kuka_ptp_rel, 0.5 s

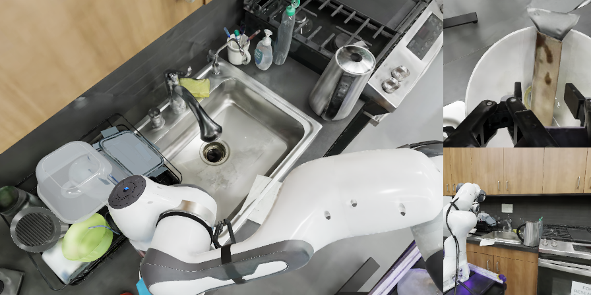R joints 21 42 26 -82 0 109 57, 462 484 206, -35 8 -93, 25 97 -1, 51. Camera 371 430 977, 34 -29 -89, -64 -77 1

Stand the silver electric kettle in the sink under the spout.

PTP_REL {A1 -5.73, A2 -11.41, A3 -1.73, A4 -10.28, A5 1.98, A6 0.13, A7 0.68}
GRIP(52.2)
